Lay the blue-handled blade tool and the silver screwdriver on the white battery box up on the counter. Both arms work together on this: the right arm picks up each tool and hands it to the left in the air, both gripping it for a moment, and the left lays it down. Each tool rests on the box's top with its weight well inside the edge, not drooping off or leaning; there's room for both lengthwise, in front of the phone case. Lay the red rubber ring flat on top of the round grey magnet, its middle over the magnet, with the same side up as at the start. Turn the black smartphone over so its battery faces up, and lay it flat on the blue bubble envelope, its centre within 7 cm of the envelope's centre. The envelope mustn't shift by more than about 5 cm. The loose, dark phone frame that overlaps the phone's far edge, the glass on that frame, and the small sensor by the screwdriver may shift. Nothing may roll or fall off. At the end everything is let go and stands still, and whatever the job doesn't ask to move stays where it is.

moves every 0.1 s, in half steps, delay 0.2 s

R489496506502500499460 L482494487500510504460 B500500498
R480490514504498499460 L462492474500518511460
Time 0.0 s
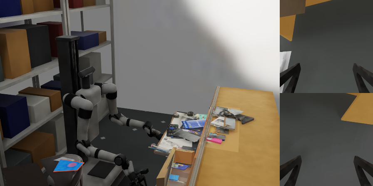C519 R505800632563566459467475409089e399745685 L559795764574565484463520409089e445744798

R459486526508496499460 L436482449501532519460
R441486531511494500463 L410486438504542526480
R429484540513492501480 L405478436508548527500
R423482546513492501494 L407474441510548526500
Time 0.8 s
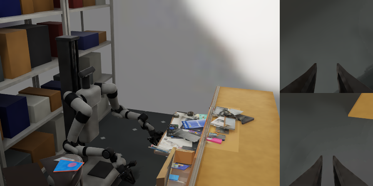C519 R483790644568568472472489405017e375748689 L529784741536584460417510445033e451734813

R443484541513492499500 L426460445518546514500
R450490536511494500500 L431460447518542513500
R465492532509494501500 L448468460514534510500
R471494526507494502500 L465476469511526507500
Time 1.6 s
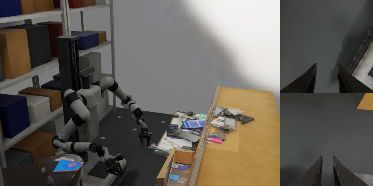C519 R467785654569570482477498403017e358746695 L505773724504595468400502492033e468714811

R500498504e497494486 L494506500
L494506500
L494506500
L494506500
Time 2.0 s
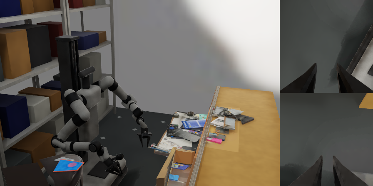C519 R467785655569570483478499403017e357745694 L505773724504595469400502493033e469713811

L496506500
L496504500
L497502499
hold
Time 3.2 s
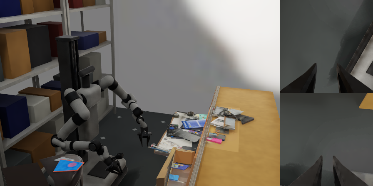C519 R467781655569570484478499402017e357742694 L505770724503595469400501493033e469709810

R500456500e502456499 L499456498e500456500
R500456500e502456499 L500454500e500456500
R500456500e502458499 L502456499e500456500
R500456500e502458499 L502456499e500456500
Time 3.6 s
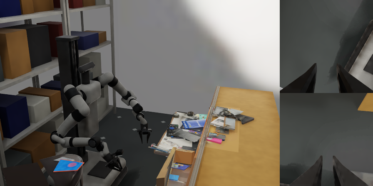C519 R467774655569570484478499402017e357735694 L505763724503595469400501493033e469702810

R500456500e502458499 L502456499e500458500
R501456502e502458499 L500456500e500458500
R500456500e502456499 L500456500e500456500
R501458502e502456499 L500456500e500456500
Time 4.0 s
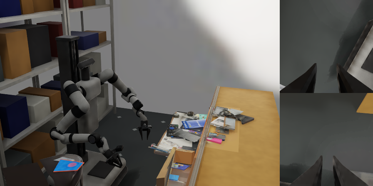C519 R467767655569570484478499402017e357728694 L505756724503595469400501493033e469696810

R500458500e502456499 L500456500e500456500
R500460500e502458499 L500456500e500458500
R501460502e502458499 L500456500e500458500
R501458502e502458499 L502456499e500456500
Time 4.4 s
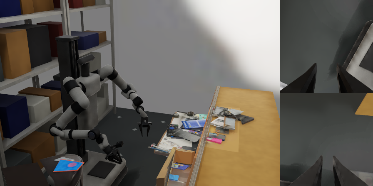C519 R467760655569570484478499402017e357721694 L505749724503595469400501493033e469689810

R499458503e503456501 L502456499e500456500
R499460503e501456502 L500456500e500456500
R501458502e502458499 L500456500e500456500
R501460502e502458499 L502456499e500458500
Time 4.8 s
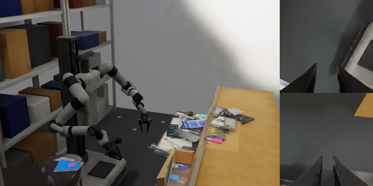C519 R467753655569570484478499402017e357714694 L505742724503595469400501493033e469682810

R501460502e502458499 L500456500e500458500
R501460502e503458501 L500456500e500456500
R499460503e503458501 L500454500e500456500
R499458503e503456501 L502454499e500456500
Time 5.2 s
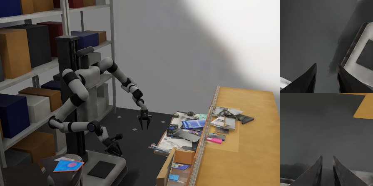C519 R467746655569570484478499402017e357707694 L505735724503595469400501493033e469675810

R501458502e502456499 L502456499e500456500
R501458502e502458499 L500456500e500456500
R501460502e503458501 L499456498e500458500
R501460502e503458501 L500456500e500458500
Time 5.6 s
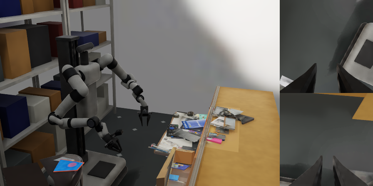C519 R467739655569570484478499402017e357700694 L505728724503595469400501493033e469667810

R501460502e503458501 L500456500e500456500
R501460502e502458499 L502456499e500456500
R498460501e502458499 L502456499e500456500
R498460501e501458502 L500456500e500456500
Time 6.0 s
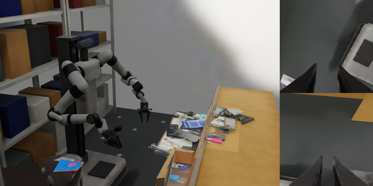C519 R467732655569570484478499402017e357693694 L505721724503595469400501493033e469661810

R501460502e503458501 L500456500e500458500
R501458502e502456499 L500456500e500458500
R501458502e502456499 L500456500e500456500
R499460503e503458501 L502454499e500456500
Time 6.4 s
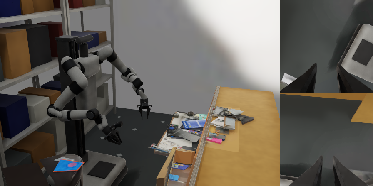C519 R467725655569570484478499402017e357686694 L505714724503595469400501493033e469654810

R499460503e501458502 L502454499e500456500
R501460502e503458501 L500456500e500458500
R501458502e502458499 L500456500e500456500
R501458502e502458499 L502456499e500456500
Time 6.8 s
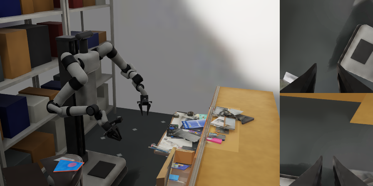C519 R467718655569570484478499402017e357679694 L505707724503595469400501493033e469647810

R501458502e503458501 L502456499e500456500
R501458502e503456501 L500456500e500458500
R501458502e503456501 L500456500e500458500
R501460502e502458499 L502456499e500456500
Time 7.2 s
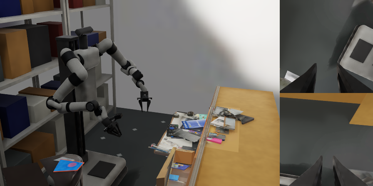C519 R467711655569570484478499402017e357672694 L505700724503595469400501493033e469640810

R501460502e503458501 L502454499e500456500
R499460503e501458502 L502456499e500458500
R499460503e501458502 L500456500e500456500
R501460502e502458499 L502454499e500456500
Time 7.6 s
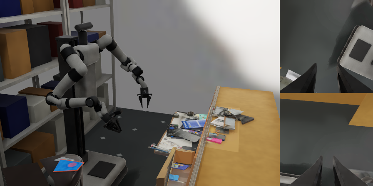C519 R467704655569570484478499402017e357665694 L505693724503595469400501493033e469633810

R501458502e502458499 L502456499e500456500
R501460502e503458501 L502456499e500456500
R501460502e503458501 L500456500e500458500
R501458502e502458499 L500456500e500458500
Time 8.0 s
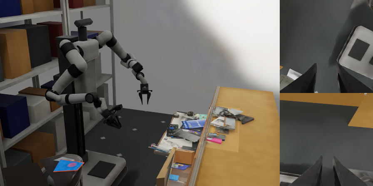C519 R467697655569570484478499402017e357658694 L505686724503595469400501493033e469626810

R500460500e502456499 L500456500e500456500
R501460502e501456502 L502456499e500456500
R499458503e501458502 L502454499e500456500
R499462503e501460502 L502458499e500460500
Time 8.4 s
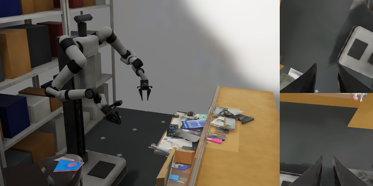C519 R467690655569570484478499402017e357651694 L505679724503595469400501493033e469619810

R501476502e502474499 L500472500e500474500
R501488502e502488499 L500484500e500486500
Re503496501 L502492499e500494500
Re503498501 L502496499e500498500
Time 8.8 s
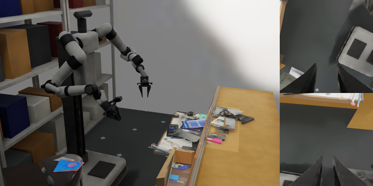C519 R467685655569570484478499402017e357646694 L505674724503595469400501493033e469614810

Re503500501 Le500498500
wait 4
B505501497
B510503494
B514504492
B517506492
B518506492
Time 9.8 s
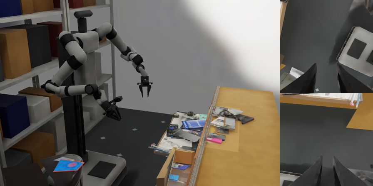C519 R468685654569570483477498403017e358646694 L506674723503595469400501493033e471614810

B518507492
B518507491
B518507491
B518507491
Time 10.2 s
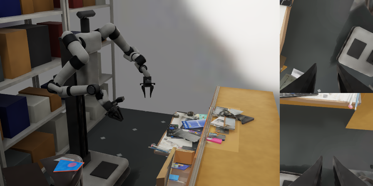C519 R471685652569570482476498403017e362646694 L511674720503595469400501495033e477614808

B518506491
B518506492
B518506492
B518507491
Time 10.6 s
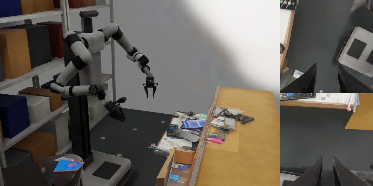C519 R474685650568570480474498403017e366646694 L515674718502595469400501497033e483614806

B518507491
B518507491
B518507491
B518507491
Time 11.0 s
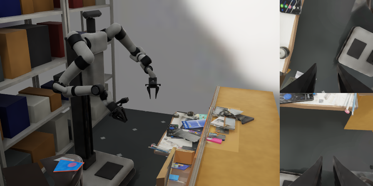C519 R477685649568570479472498404017e370646694 L519674715501595469400501499033e489614804

B518507492
B518507492
B518507491
B518507491
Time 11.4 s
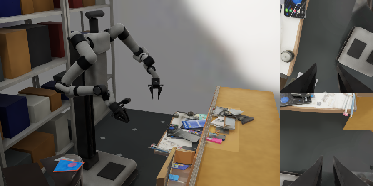C519 R480685647568570478470498405017e374646694 L524674712501595469400501501034e495614801

B518506491
B518506491
B518506491
B518507492
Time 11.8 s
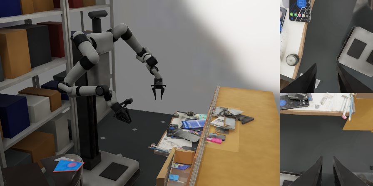C519 R483685645567570476468498405017e378646694 L528674709500595469400501503034e501614799

B517507492
B517507491
B517507491
B518507491
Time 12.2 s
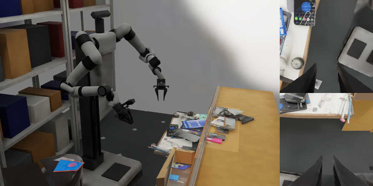C519 R486685643567570475467498406017e382646694 L532674707500595469400501505034e507614797

B518507491
B518507492
B518507492
B518507491
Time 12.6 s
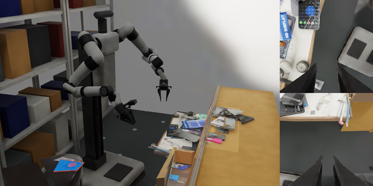C519 R489685641566570474465498406017e386646694 L536674704499595469400501507034e513614794

B518506491
B518506491
B518506491
B518507492
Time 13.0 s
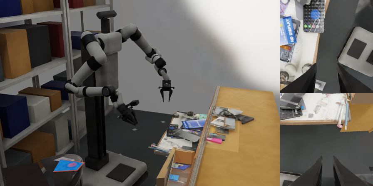C519 R492685638566570473463498407017e390646694 L541674701498595469400501508034e519614792

B518507492
B518507491
B518507491
B517507491
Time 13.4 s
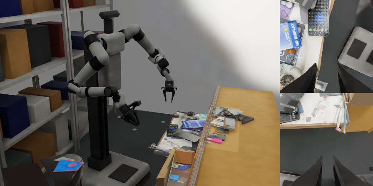C519 R495685636565570472461498408017e394646694 L545674697498595469401501510034e525614789

B517507491
B517507491
B518507491
B518507492
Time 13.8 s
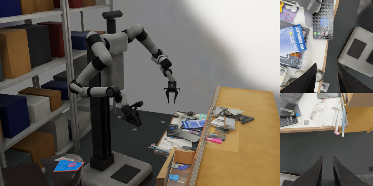C519 R498685634565570470460498409017e397646693 L549674694497595469401501512034e530614786

B518507492
B518507492
B518507491
B518507491
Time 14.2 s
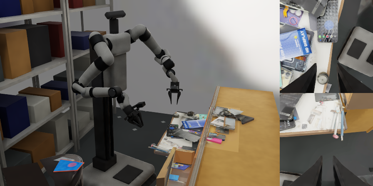C519 R501685632564570469458498409017e401646693 L553674691497595469401501514034e536614783

B518506491
B517506491
B517506491
B517507491
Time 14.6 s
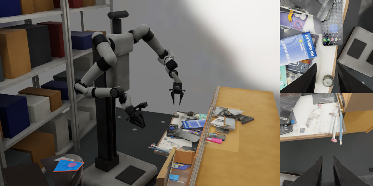C519 R504685629564570468456498410017e405646692 L556674688496595469401501516034e542614780

B518507491
B518507491
B518507492
B518507492
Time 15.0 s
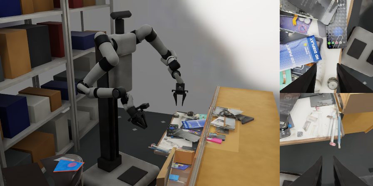C519 R506685627563570467455498411017e409646692 L560674684496595469402501518034e547614777

B517507491
B517507491
B517507491
B518507492
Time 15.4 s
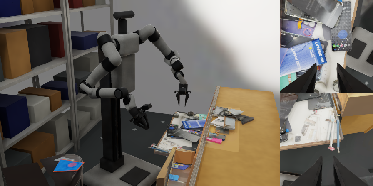C519 R509685624562570465453498412017e413646691 L564674681495595469402501520034e553614774

B518507492
B518507491
B518507491
B518507491
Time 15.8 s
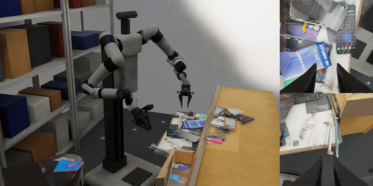C519 R512685622562570464451498413017e417646690 L568674677494595470402501521034e558614770

B517506491
B517506492
B517506492
B518507491
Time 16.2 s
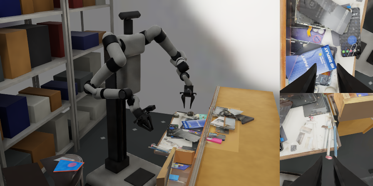C519 R514685619561570463450498414017e421646690 L571674674494595470403501523034e564614767

B518507491
B518507491
B513505494
B508503497
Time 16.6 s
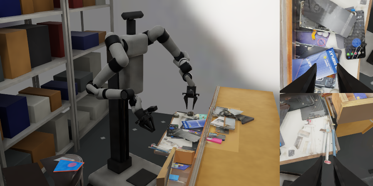C519 R517685617560570462448498415017e425646689 L575674670493595470403501525034e568614764

hold
hold
hold
hold
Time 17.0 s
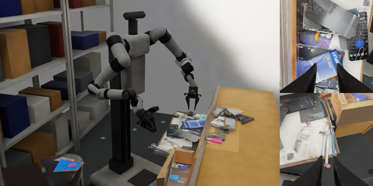C519 R518685616560570462448498415017e426646688 L576674669493595470403501526034e570614760

R498516494500498497500 L501524494507498499500
R498530488 L499550490515496496500
R493554482499496496500 L497586481523492494500
R496564483496494493500 L501600470529492491500
R493558485498496494500 L500586472525494492500
R496546493 L496560470519496495500
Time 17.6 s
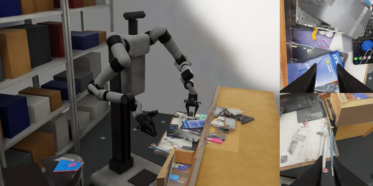C519 R518694612564566462449499414017e426645688 L577692667497599486402500520034e568617750

R499528493497498497500e496494485 L498536476512498495500
R501520494e494492484 L497526484507498496500
R501508494 L499510490
L501502494e502490490
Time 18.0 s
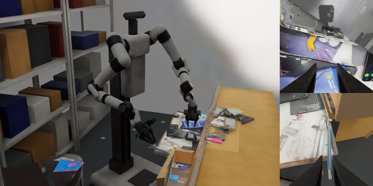C519 R517701611566565462451500413017e426645687 L577702664500600497401500517034e564619737

L502498496e503488495
L505496496
L505496496
L505498496
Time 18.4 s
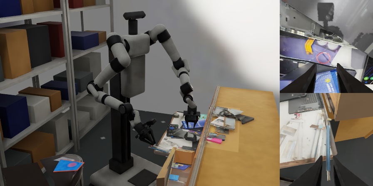C519 R517701610566565462451500413017e426645686 L576703663499600497401500516034e563619735

hold
hold
hold
hold
